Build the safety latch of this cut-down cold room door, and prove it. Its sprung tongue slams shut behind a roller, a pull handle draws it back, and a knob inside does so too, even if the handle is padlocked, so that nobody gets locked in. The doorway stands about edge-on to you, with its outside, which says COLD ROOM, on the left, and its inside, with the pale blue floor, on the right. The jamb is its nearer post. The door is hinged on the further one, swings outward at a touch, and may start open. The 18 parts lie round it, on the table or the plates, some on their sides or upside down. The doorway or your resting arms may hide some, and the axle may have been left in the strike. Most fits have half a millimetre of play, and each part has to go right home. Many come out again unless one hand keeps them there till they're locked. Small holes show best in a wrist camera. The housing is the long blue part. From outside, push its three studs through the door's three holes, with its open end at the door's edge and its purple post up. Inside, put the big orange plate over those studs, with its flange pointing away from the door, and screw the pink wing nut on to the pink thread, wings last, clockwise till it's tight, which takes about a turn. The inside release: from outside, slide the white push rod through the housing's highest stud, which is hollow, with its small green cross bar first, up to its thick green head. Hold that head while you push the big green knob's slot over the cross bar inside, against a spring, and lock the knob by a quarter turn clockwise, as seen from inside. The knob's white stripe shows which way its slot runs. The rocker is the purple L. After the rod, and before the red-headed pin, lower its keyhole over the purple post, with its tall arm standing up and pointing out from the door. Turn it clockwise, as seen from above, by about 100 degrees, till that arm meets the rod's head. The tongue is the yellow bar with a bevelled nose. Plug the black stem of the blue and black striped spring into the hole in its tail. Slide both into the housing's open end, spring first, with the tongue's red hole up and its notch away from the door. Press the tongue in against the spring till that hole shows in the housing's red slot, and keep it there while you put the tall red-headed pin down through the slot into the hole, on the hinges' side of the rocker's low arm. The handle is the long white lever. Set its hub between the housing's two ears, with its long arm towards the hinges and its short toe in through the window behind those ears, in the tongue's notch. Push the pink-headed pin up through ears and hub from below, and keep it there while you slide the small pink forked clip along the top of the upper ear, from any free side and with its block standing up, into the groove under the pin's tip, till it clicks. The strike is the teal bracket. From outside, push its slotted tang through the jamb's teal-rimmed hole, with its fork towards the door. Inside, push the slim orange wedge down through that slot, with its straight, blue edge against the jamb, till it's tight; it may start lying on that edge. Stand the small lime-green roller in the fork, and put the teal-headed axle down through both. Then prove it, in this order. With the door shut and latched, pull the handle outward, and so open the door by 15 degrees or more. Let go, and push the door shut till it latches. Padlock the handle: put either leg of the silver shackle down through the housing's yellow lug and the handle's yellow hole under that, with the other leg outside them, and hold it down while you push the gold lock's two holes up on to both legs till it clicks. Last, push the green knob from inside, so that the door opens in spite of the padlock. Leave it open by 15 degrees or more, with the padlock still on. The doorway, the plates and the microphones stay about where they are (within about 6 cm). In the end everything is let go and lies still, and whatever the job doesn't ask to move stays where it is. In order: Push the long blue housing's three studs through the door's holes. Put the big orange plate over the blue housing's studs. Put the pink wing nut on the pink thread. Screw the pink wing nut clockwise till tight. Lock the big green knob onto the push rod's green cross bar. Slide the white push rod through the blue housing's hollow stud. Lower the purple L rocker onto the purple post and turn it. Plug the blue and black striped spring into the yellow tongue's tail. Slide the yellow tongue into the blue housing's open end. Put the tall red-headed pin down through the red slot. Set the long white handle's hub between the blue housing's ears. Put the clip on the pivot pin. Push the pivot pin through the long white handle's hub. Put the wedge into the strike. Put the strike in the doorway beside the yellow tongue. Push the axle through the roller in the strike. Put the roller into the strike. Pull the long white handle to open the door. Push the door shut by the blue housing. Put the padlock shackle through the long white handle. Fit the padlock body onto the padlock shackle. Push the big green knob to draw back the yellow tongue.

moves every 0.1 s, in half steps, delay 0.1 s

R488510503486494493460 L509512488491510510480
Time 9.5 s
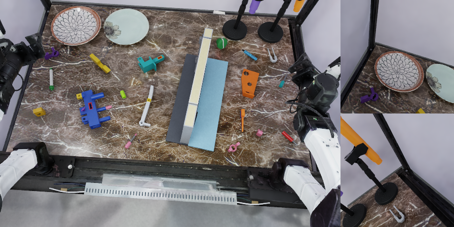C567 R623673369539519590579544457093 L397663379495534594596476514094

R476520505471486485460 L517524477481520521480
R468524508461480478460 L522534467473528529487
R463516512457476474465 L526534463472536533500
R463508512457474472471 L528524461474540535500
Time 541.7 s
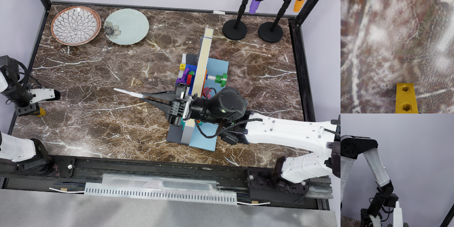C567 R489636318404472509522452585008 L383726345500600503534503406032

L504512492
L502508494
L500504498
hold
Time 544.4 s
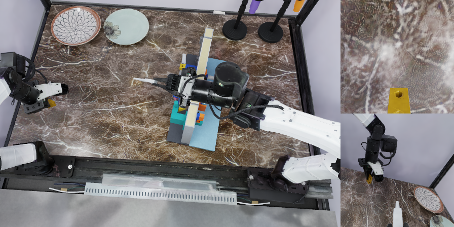C567 R495648335404511525519460590008 L398715347512598518535513407016

R524508545485514473493 L584474538532500462490
R522520545482512469493 L588472542534500458490
R518522537485510473493 L578476536528500463490
R522526543483512471493 L584470538530502458490
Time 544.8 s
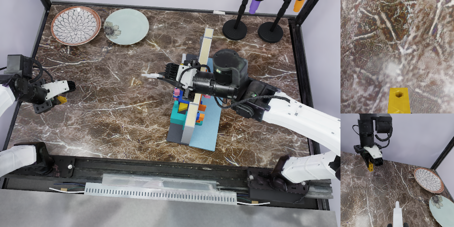C567 R498650341408526530520465591008 L409713350525593528536518409016

R524528541478510467493 L588464544530502454490
R518516535483508473493 L578468538526504461490
R522516539481510473493 L584464540526506457490
R526524537478510469493 L588460542524508453490
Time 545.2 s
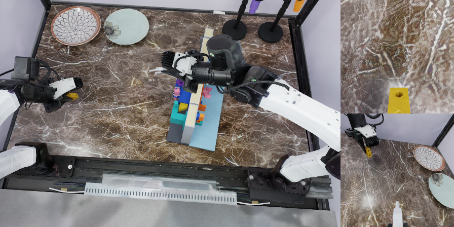C567 R501655348415541532521471593008 L419711353538586535538519410016

R522518531483508475493 L578464536522510457490
R526520539481510473493 L586462538520512453490
R532528536477510471493 L592462538520516451490
R526518533481508475493 L584464532518516455490
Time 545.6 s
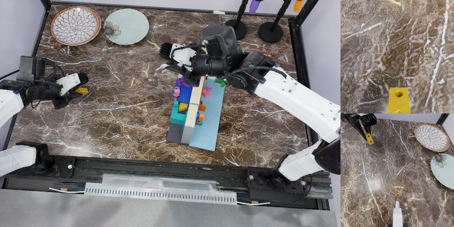C567 R504659354423555531522478595008 L429709357552577537539518410016

R528522537479510473493 L590462532518518453490
R532526534474510469493 L592456536520518449490
R525518529479508475493 L582460530518518455490
R532524530477508473493 L588460530518520453490
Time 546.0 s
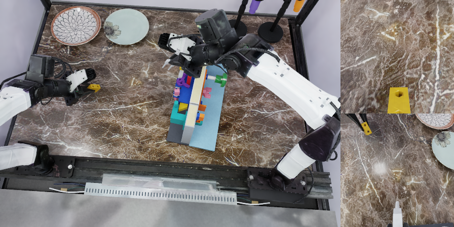C567 R506662362432567529525485596008 L440709360566566535536512408016

R539532524473508471493 L592454532520522449490
R531520518477506475493 L581456526518520455490
R533520514477506477493 L585456526518522453490
R534524502477504477493 L589450528520524449490
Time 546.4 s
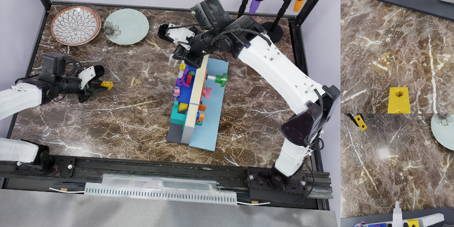C567 R510666368441577524529492595008 L451709363578555530532507405016

R528514499481502481493 L577452522518522455490
R526512503485502485493 L581452522518526453490
R524510505485502485493 L587440526520530451490
R518504503489502489493 L577440522520528457490
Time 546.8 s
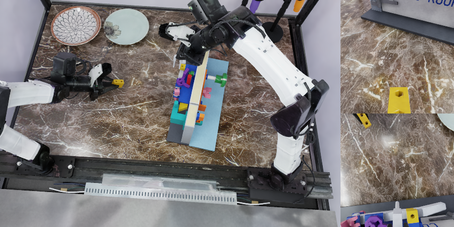C567 R512669369448584518530498595008 L461711366588542524526501403016

R513502513492502492493 L583438524520532455490
R511504515494500494493 L585430526520536455490
R509500516 L577434522520532459490
R511506517 L579442516516536461490
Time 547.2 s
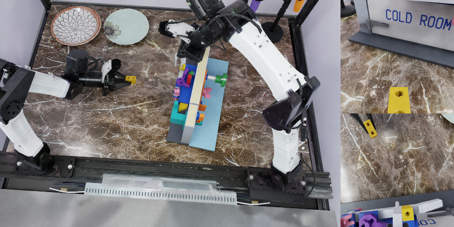C567 R513670372451586516532500595008 L473711370595529513515496401016

R511512515 L579442510514540461490
R509508512 L569446511514536465490
R504504508 L571452509512540467490
R502496500 L564454503511538471490
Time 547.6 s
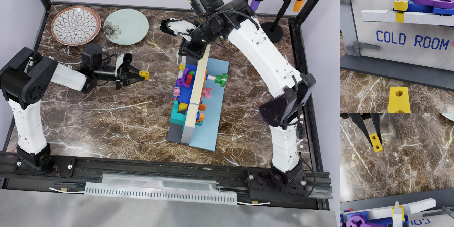C567 R514673376453587516532500595008 L485709374599516499500494400016

R500488496 L564454507513538473490
R500488496 L542460498511530479490
R500490496 L532462494511526481490
R500498496 L526466495511524483490
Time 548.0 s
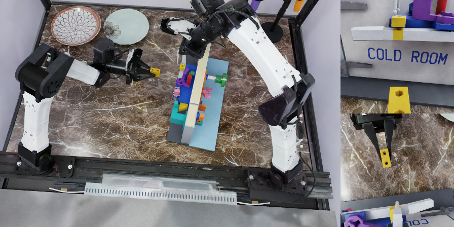C567 R514672376453586516532499595008 L495708376599508486487494401016

R500504496 L530468499511524485490
R500504496 L526472497511522487490
L520472493511520487490
L516476493509518490490
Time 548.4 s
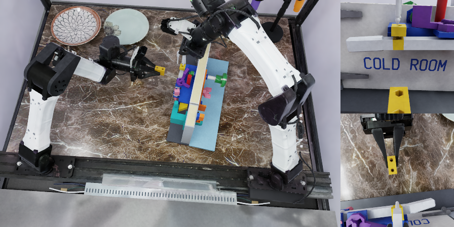C567 R515672375452587515531501595008 L499707378598504479479495402016

L516478495509516490490
L516478495509516490490
L516476495509516490490
L508476494511514489490
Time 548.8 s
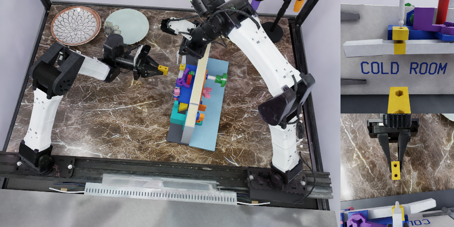C567 R514672375452586515531501595008 L502707378596502474474494404016

L502476492512510491490
L498476492512508491490
L498476492512506491490
L498476494512506491490
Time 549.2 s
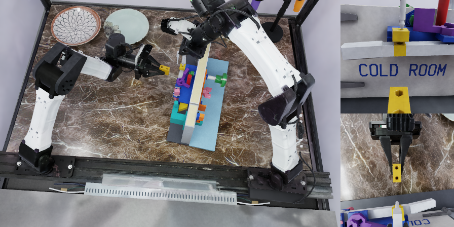C567 R514672375452586515531501595008 L503707378596501472472494404016

L498476494514506491490
L498480494512506493490
L500484496510504496490
L500486500508502496490
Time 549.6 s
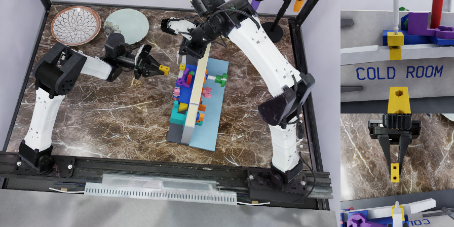C567 R514672375452586515531501595008 L503706377595500469469496405016

L500488502506500496490
L500490502506500498490
L500494502
L500496502
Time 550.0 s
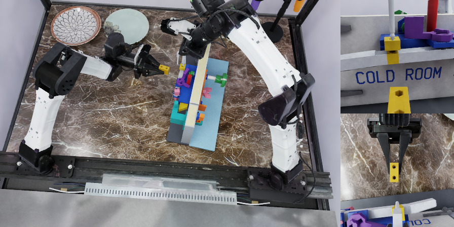C567 R515672375452587514531501595008 L503705377595499468468500405016

hold
hold
L500496502
L500494502
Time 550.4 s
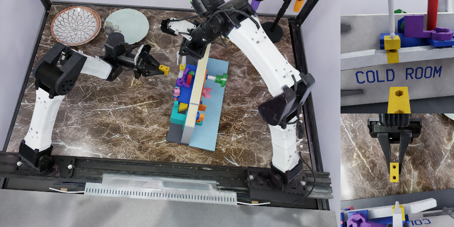C567 R515672375452587514531501595008 L503705377595500468468500405016

L500494502
L500492502
L500492502
L500494502
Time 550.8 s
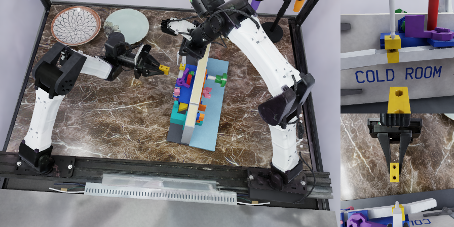C567 R515672375452587514531501595008 L503705377595500468468499405016

hold
hold
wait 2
R500496502504502500493
R502496502504504500493
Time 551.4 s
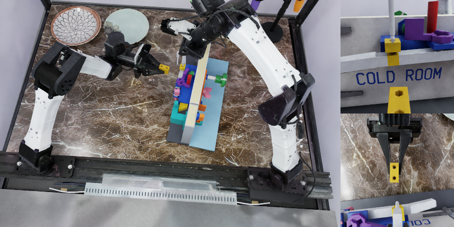C567 R514672375452587514531501595008 L503704377595500468468500405016

R502498502504504498493
R504494504506504498493
R504494502504504498493
R504500502
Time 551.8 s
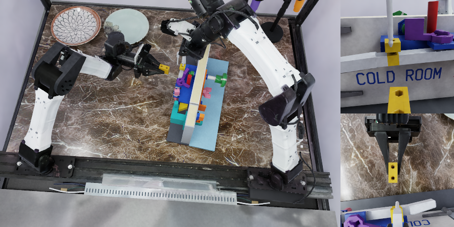C567 R515673376453587515531500595008 L503704377595500468468500405016

R504508498
R502514496498502500493
R502510498
R500510498
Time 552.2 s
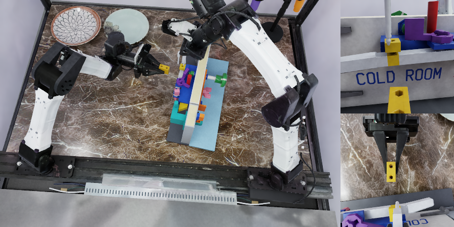C567 R515673376452586517532499595008 L503704377595500468468500405016

R500510498
R500510498
R500512498
R500510498
R500510498
R500510498
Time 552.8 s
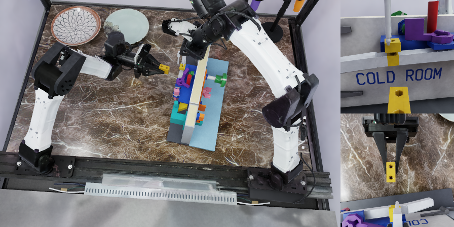C567 R515673376452586517532499595008 L503704377595500468468500405016

R502510498
R502510498
R500510498
R500510496
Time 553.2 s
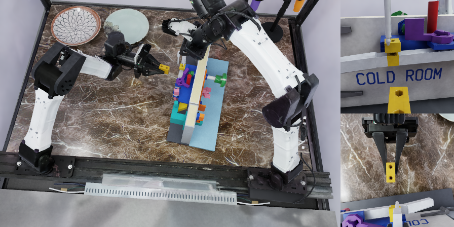C567 R515673376452586517533499595008 L503704377595500468468500405016

R502510496
R502504496
R502500496496498496493
R502492498
R500486500496498498493
R498486502
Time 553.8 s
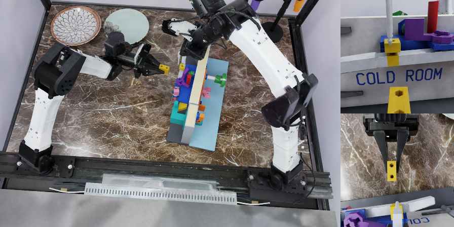C567 R515673376453587516533500595008 L503704377595500468468500405016

R498486500
R496486500
R496486500
R496486502
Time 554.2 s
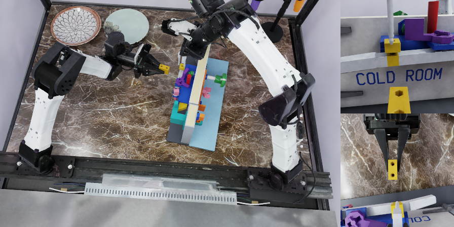C567 R515673375454588515533501595008 L503704377595500468468500405016

R494486502
R494486502504498504493
R494492502
R496496502
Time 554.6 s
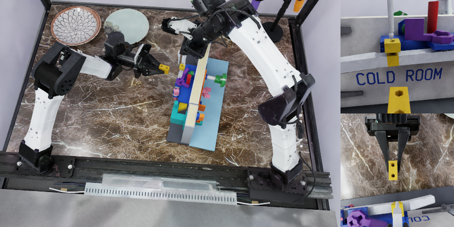C567 R515672375453587515532501595008 L503704377595500468468500405016

R496498502
R496498502
R498498504
R498498504
R498498504
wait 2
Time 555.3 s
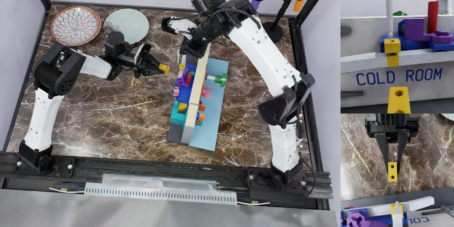C567 R515671376453587516532501595008 L503704377595500468468500405016

hold
hold
hold
R496502498502502500493
R492502498
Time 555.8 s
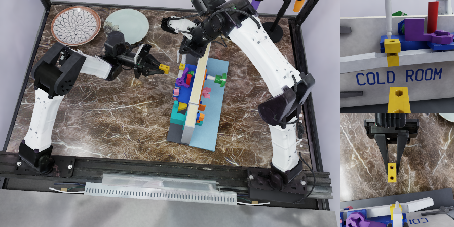C567 R515671376452586516532500595008 L503704377595500468468500405016

R492500496504504498493
R492490496506504500493
R496494492502502500493
R502498490498502498493
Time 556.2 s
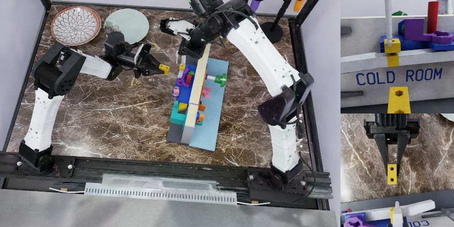C567 R514673376453587516532500595008 L503704377595500468468500405016

R506494492
R504490492
R504490492
R504490492
R504490492
R504490492
R504490492
R504490492
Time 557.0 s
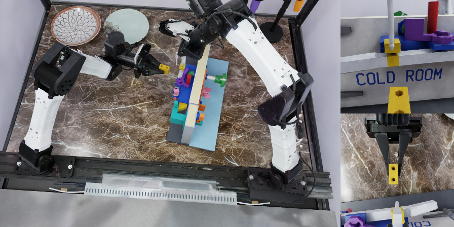C567 R514674376453587515531501595008 L503704377595500468468500405016

R504490494
R504490494
R504490494
R502490494
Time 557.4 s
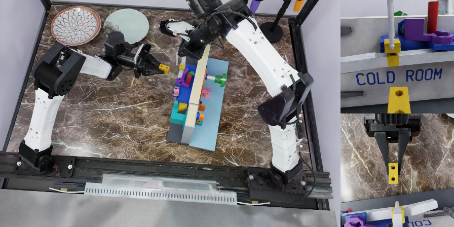C567 R514674376453587515533501595008 L503704377595500468468500405016

R502490494
R500492496
R500496498
hold
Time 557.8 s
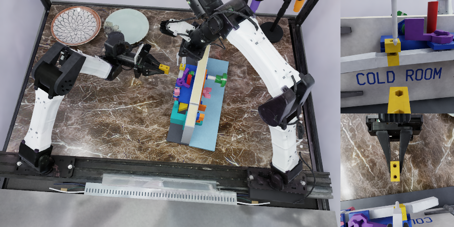C567 R514673374454588515533501595008 L503704377595500468468500405016

R498498506
R496498508
R496498508
R496498508
R496498508
R498500508
R498502506
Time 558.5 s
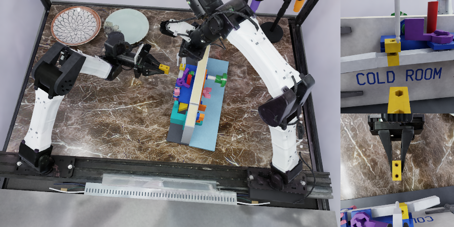C567 R514672374454588515533501595008 L503704377595500468468500405016

R498502506
R498504504
R500504502
R500504500
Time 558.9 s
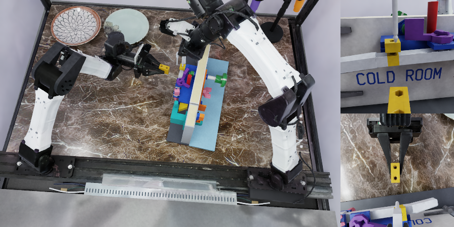C567 R514672375453587516533500595008 L503704377595500468468500405016

R500506500
R500506500
R500506500
R500506498
R500506500500496500493
R500506502502494502493
R502510500
R502512496500494502493
R506508498500498500493
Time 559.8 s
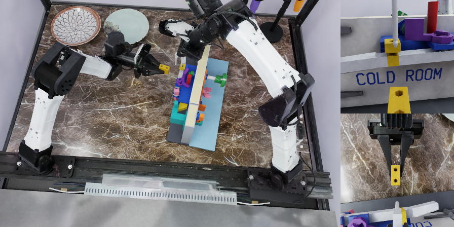C567 R513673375452586516531500595008 L503704377595500468468500405016

R508510500498502498493
R508510500
R508510500
R508510500
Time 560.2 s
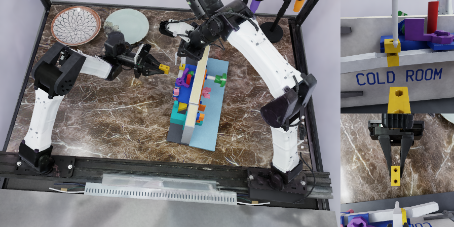C567 R513673375451586516530500595008 L503704377595500468468500405016

R508510500
R508510500
R508510500
R508510500
R508510500
R508510500
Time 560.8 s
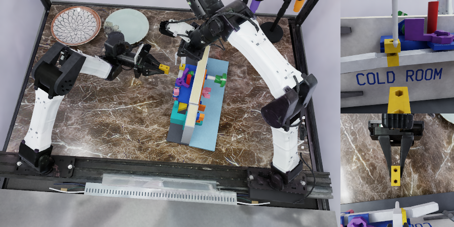C567 R513673375451586516530500595008 L503704377595500468468500405016

R508510500
R508510500498502494493
R508510500498502494493
R506510500
R506510500
R506508500
R506508498
R506508498
R506508498
R504508498
R504508500
